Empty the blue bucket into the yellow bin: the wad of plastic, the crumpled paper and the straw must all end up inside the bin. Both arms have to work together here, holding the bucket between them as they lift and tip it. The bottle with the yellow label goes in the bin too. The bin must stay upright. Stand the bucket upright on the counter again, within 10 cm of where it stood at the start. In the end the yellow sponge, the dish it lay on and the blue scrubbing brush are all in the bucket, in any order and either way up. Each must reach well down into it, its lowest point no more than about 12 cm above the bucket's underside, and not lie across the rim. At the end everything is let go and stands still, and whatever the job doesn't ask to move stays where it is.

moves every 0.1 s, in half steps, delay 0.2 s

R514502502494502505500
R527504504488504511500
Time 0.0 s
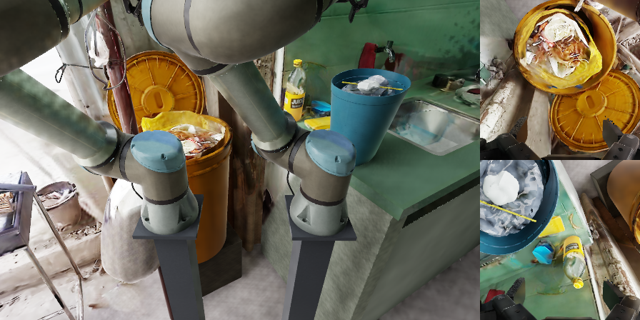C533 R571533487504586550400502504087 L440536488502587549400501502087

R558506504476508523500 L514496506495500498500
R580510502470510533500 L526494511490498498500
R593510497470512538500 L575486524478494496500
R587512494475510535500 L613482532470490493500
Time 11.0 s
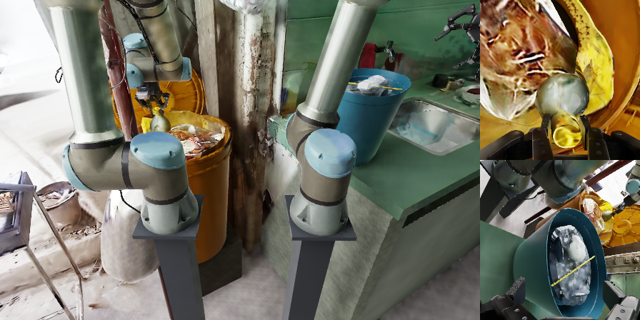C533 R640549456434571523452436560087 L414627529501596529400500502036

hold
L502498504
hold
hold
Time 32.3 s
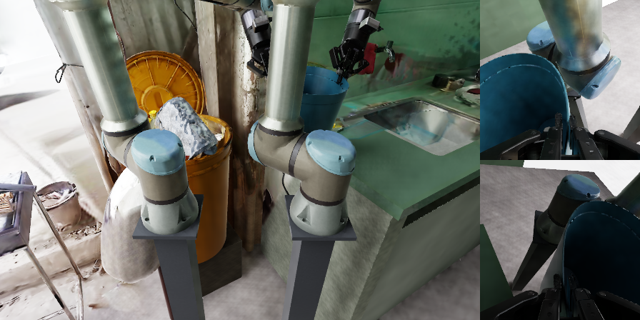C533 R582572466464572441408462510010 L530570456528574439404525487009

R635488469491554500490 L639496570492554497491
R620486463493554499490 L636494563495554498491
R610488460494552501490 L630496557495552498491
R585492463496544500490 L607498542496544500491
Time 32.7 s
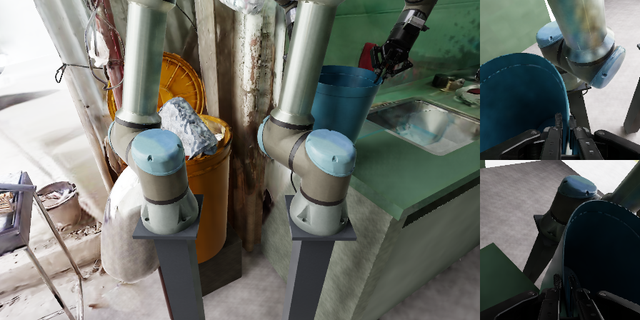C533 R608570462448570451415465540010 L555569469507570429405526516008

R566496471496536502490 L588500531496536502491
R538500478496522502490 L556504516498522501491
R528500485498516501490 L541506510500516500491
R509500491499508503490 L518506504500506500491
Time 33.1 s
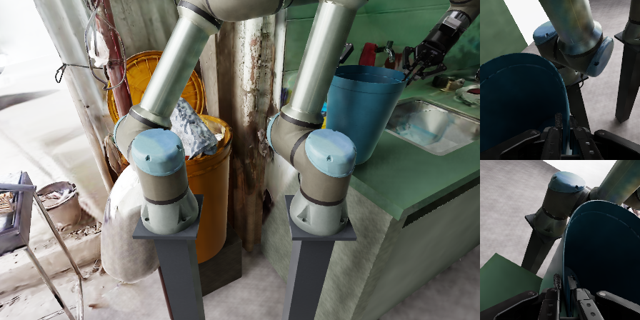C533 R623569457437569464428466561010 L574569477488569428412527540009

R504498494 L510502502
R496498497
hold
hold
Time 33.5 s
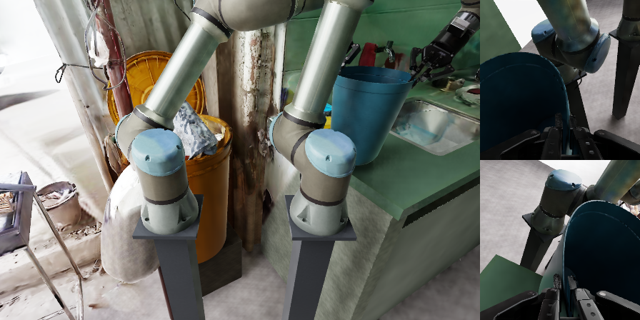C533 R625569455435569468432466565010 L578569478485569429414527544008

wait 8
R503502496500502500490 L506504499501502497491
R506506495502504499490 L512508501501504497491
R511518495509506495490 L518520504508506494491
R512528492514506493490 L518532504514506493491
R508530494516504492490 L513534503517504494491
R504528494512502496490 L507530501513504495491
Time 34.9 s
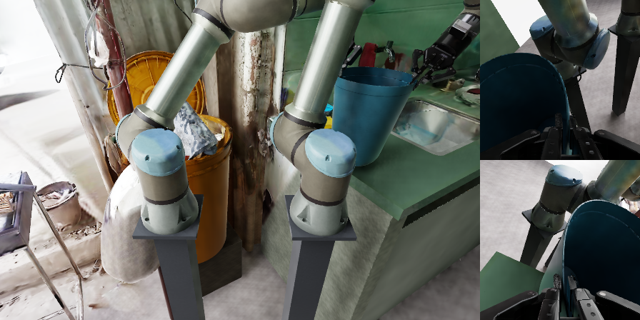C533 R627572455436571471433466565010 L580571478485571431416527547008

R501518497506500499490 L502520499505502497491
R498512496 L501514497
R498504496500500500534 L499504498500500500535
R496502497500502500534 L499500498500500500535
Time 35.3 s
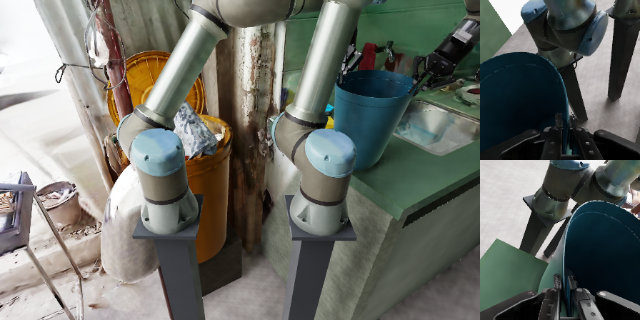C533 R628576455438575477432463564010 L581576479486576437418527550008

R498498496500502500534 L500498500500500500535
R498498496500500500521 L499498498500500500525
R500498496500500500509 L499500498500500500513
R500498496
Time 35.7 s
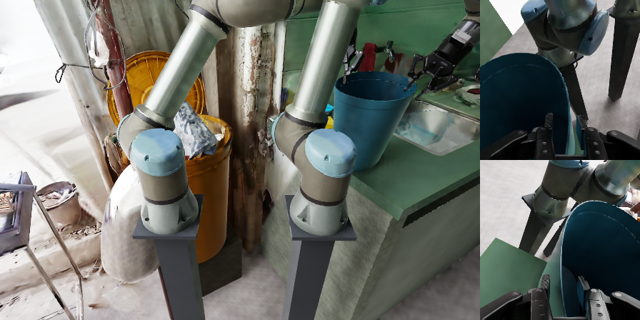C533 R628577455437575478433463564039 L581577479486576437418527550036

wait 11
R500496500 L499496503
R500492500 L501492506
R500478500 L503478514
R501468502 L504470521
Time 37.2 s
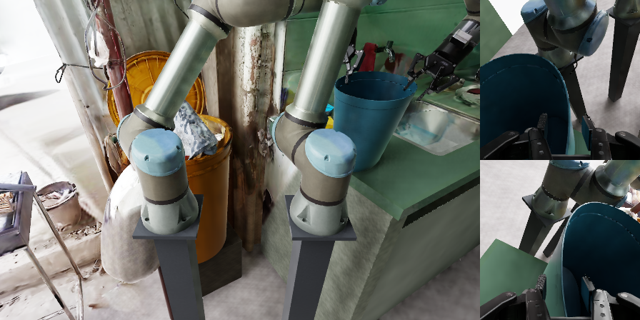C533 R628576454437575478433463564043 L581576479486576437418527550043

R503444501 L505450531503498501500
R504430500502498499500 L506438538
R537412501522500509509 L486442548513478504509
R566408502541502519509 L465458550522462509509
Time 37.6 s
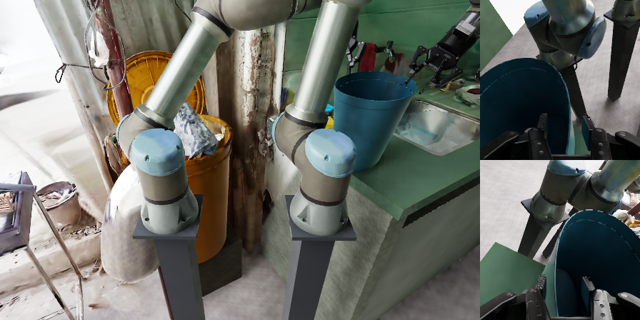C533 R628569454437575478433463564043 L582569482486577437417526550043

R585426517554508526516 L431482545532448510517
R578450530554510526508 L417492536533448508509
R560478555553508516515 L394512525534446509516
R545490571551506508508 L388516522534446509508
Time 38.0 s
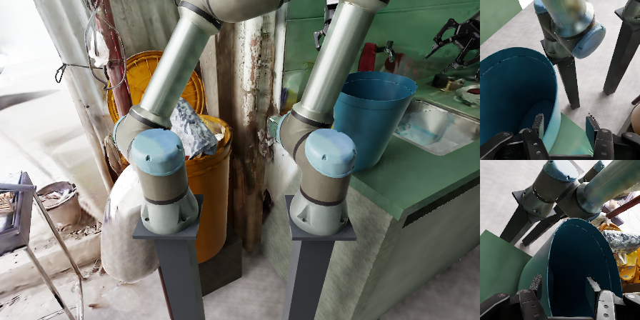C533 R638555456429570497440441554057 L575562490496584447407516533056

R514512598546502494515 L372522514537446510515
R498524615543500487508 L364522511539446509508
R470540630535496476514 L362520503538452508514
R457542635529492469507 L369518500535456507507
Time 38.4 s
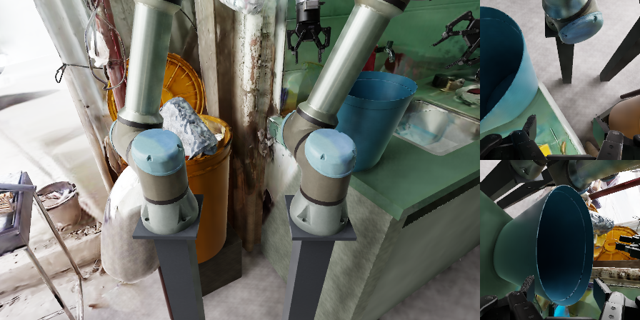C533 R645554469427565520443425534073 L554565493506594467400507502072

R443548630520490465510 L380516494530464505510
R440548628516488465500 L387516495528466506500
R435552623511486465500 L393512494523470506500
R432554622509484466500 L397512492522472504500
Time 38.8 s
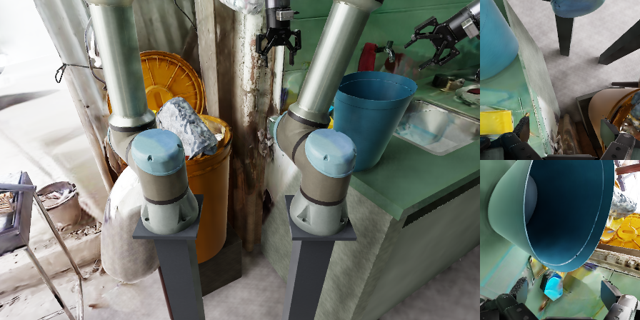C533 R637562493439573529428433519085 L531569493507599490403505477085

R429556620507482465500 L402508492520474503500
R428558618506482463500 L403508491520476503500
R429560615504480464500 L406504492518478504500
R428562613502480465500 L406504492518480504500
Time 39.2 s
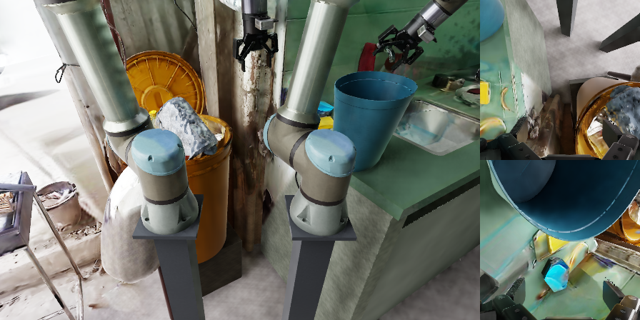C533 R625572515453584528414450507087 L512571491505600504408507462087

R428566613501480468500 L407502494516482505500
R428570613501478468500 L405502495516482505500
R430574610500478469500 L404500497512484505500
R432578609500476469500 L403500500510484506500
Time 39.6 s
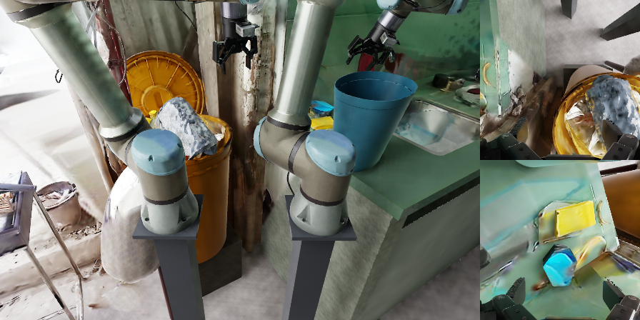C533 R612583535469592525405470495087 L495571489501599516413509451087

R436584607501478470500 L400498506506484508500
R438590603502476472500 L395498511505482509500
R453594583502480477500 L398496525495484512500
R465594567504482482500 L404498536489486514500
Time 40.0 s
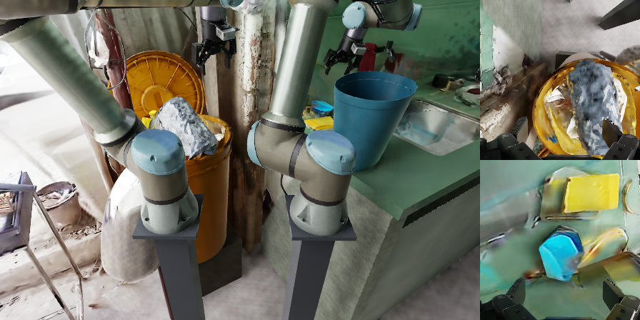C533 R600597555484596521403488481087 L478571490495598521418508443087

R482576539504490491500 L443498529490492512500
R487562522501494497500 L475500513496496505500
R496530506
R497516504
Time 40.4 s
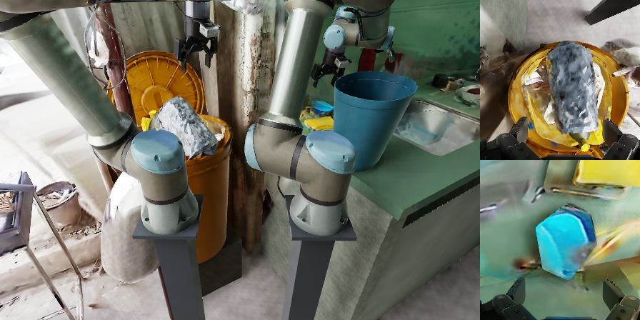C533 R595612565492597522404499472087 L463571494487598516422500437087

hold
hold
hold
L487504496499506503488
L473508491498512505488
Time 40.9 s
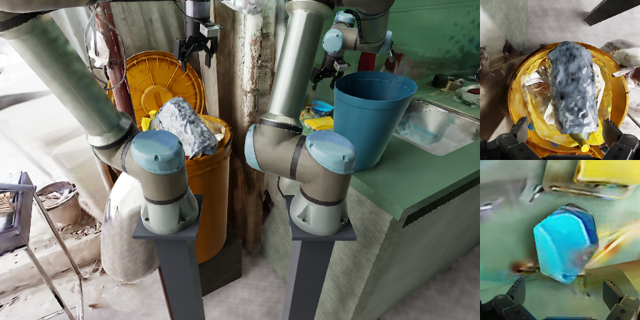C533 R594615566492597522404498471087 L463571494487598516422500437087

L445524481496532513460
L426536475492546520470
L414550472489564526460
L415554474485568528460
